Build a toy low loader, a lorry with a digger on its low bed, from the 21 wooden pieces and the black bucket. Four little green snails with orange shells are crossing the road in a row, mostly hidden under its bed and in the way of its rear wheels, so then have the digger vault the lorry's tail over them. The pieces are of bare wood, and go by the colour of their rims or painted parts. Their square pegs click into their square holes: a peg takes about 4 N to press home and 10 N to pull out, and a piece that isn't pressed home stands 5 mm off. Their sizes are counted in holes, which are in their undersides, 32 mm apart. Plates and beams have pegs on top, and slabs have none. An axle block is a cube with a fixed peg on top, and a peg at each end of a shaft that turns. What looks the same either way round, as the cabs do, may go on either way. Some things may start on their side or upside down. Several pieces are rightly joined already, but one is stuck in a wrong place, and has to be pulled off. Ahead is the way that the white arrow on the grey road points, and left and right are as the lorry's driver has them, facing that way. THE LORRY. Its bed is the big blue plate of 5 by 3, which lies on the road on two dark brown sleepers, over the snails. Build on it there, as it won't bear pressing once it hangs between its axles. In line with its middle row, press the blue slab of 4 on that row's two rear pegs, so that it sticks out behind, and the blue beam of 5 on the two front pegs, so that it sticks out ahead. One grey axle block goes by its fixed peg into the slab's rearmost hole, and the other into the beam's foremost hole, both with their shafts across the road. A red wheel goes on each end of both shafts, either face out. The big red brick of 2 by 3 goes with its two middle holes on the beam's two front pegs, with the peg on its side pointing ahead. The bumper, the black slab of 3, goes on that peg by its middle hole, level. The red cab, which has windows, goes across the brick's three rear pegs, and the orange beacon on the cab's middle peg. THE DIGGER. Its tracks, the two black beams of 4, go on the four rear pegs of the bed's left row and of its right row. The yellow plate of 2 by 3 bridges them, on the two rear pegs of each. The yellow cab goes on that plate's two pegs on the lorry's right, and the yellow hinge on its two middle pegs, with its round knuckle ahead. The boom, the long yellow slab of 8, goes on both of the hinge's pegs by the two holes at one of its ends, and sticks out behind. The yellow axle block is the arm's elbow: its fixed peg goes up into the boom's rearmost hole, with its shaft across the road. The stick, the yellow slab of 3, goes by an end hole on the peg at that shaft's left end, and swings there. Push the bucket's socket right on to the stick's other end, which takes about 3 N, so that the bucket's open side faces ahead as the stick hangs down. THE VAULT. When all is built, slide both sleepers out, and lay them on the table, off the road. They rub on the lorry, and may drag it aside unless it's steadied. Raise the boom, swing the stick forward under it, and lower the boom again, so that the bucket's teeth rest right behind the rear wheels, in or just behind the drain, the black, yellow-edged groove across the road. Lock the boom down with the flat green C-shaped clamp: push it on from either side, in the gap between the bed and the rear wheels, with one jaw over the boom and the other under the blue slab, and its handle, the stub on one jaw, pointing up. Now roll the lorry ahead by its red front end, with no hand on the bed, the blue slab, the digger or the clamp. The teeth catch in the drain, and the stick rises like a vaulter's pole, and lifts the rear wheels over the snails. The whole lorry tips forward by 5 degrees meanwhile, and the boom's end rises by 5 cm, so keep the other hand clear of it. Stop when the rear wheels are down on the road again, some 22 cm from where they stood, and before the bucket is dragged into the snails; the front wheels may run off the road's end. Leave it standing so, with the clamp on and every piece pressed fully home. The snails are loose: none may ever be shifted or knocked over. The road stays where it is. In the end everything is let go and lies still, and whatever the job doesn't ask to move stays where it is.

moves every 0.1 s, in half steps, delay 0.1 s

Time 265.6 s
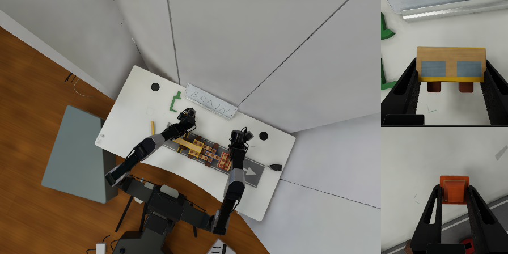C584 R574831262538587531565499424031 L498839306529571565581517445063

R451434469502480500490 L494480479508518517490
R449436468504480501490 L496476480507518515490
R449438461504480501490 L496476480507518515490
R451440459502480500490 L494476483508518517490
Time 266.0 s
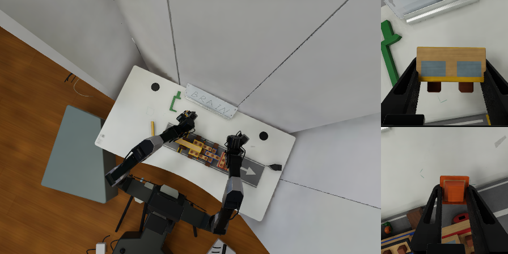C584 R565821255533587536574499433031 L496836303529571565571529436063

R452444455502478500490 L496476480508520517490
R451450449504478501490 L496478480508520517490
R452454446504480501490 L496478480507518515490
R454462442504478499490 L494478479508518517490
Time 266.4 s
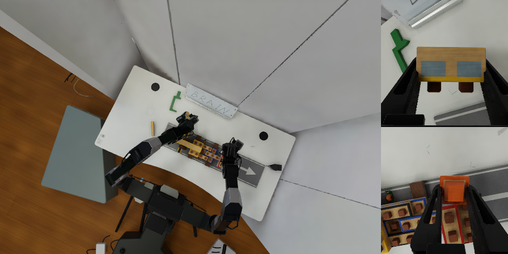C584 R556813246528587540583499444031 L496832300529571565558541429063

R455470442504478499490 L494478479508520517490
R460478443502480502490 L496478480507518515490
R477482466502488502490 L498484488504510507490
R485500475504492499490 L498486488504510509490
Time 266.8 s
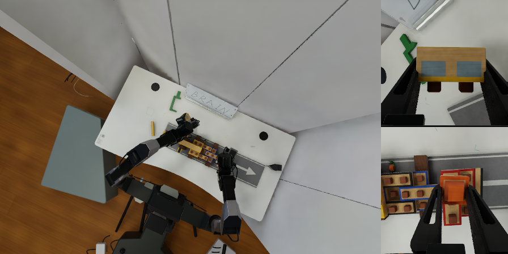C584 R549809237523587544589500454031 L495828297530570565546549426063

R485516478502492500490 L495488487505514513490
R484524473498490500490 L497486484504514511490
R488518480500492500490 L497486486504510509490
R491510486 L498490490503508505490
